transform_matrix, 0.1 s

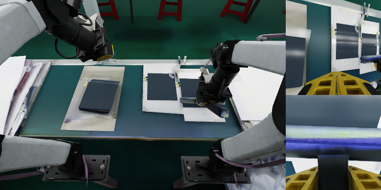R 228 -237 56, -4 5 -100, 2 -100 -5, 29. L 297 118 238, 40 -43 -81, 1 -88 47, 0. Camera -84 -1 553, 58 2 -82, 2 -100 -1
right matrix: 0.999 0.019 -0.042 0.228 0.021 -0.999 0.048 -0.237 -0.041 -0.049 -0.998 0.056; gripper: 0.029
left matrix: 0.918 0.012 0.396 0.297 0.196 -0.883 -0.427 0.118 0.344 0.470 -0.813 0.238; gripper: 0.000

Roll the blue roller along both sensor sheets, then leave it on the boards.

right matrix: 0.998 0.018 -0.053 0.236 0.021 -0.999 0.048 -0.236 -0.052 -0.049 -0.997 0.043; gripper: 0.000
left matrix: 0.918 0.013 0.397 0.297 0.197 -0.882 -0.428 0.118 0.344 0.471 -0.812 0.239
